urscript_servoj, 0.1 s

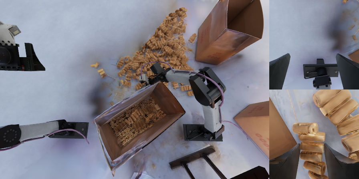R joints 37 136 81 -22 -39 -45, 286 -89 26, -24 61 -76, 96 4 -27, 44. L joints 11 85 109 -87 6 11, 272 457 413, 46 -2 -89, -3 -100 0, 87. Camera 53 6 830, 28 1 -96, 2 -100 -1
servoj([0.6486, 2.3728, 1.4156, -0.3900, -0.6778, -0.7930]) # right
rq_move(125) # right
servoj([0.1949, 1.4881, 1.9058, -1.5260, 0.1015, 0.1934]) # left
rq_move(0) # left

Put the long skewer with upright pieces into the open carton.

servoj([0.6212, 2.2855, 1.4167, -0.4877, -0.6886, -0.7457]) # right
rq_move(142) # right
